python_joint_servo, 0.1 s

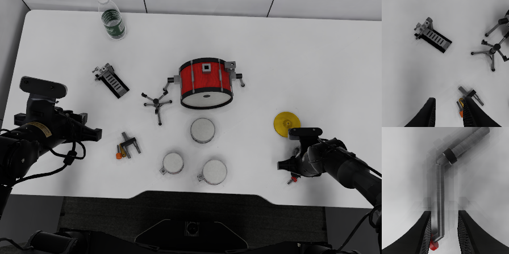R joints 13 98 -36 -10 35 16, 231 -278 25, 1 -8 -100, 7 -99 8, 23. L joints -10 60 -55 0 55 0, 273 270 257, 53 -8 -85, -14 -99 1, 24. Camera 100 16 864, 27 2 -96, 6 -100 0
right.servo_j([0.221, 1.713, -0.634, -0.169, 0.603, 0.278])
right.gripper.move(0.023)
left.servo_j([-0.182, 1.041, -0.953, 0.003, 0.954, -0.006])
left.gripper.move(0.024)

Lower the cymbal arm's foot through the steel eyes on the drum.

right.servo_j([0.218, 1.747, -0.613, -0.176, 0.550, 0.284])
left.gripper.move(0.023)
